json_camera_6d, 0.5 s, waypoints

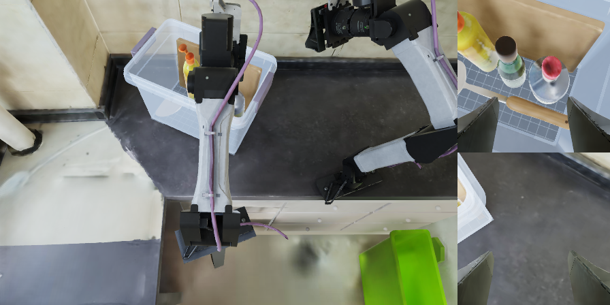R 233 -301 773, -42 -34 84, 86 -45 25, 56. L -12 -219 725, 8 -54 84, 99 10 -2, 52. Camera 895, 2 -44 -90
{"right": {"position": [0.233, -0.301, 0.773], "rotation": [-0.292, -0.827, -0.480, 0.859, -0.448, 0.248], "gripper": 0.056}, "left": {"position": [-0.012, -0.219, 0.725], "rotation": [0.074, -0.835, -0.545, 0.994, 0.104, -0.024], "gripper": 0.052}}

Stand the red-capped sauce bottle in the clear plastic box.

{"done": true}
